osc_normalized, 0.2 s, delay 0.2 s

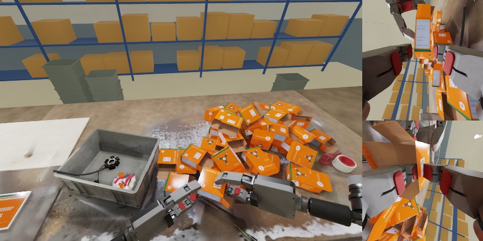R 419 -144 187, 48 80 -36, 19 31 93, 7. L 393 -64 163, 56 -83 2, -2 -4 -100, 64. Base. Camera 75 -1 788, 78 0 -63, 0 -100 0

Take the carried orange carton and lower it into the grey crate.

[-0.005, -0.006, -0.001, -0.004, 0.000, -0.002, 0.87, -0.004, -0.005, 0.007, 0.002, -0.006, -0.002, 0.25, 0.000, 0.000, 0.000]
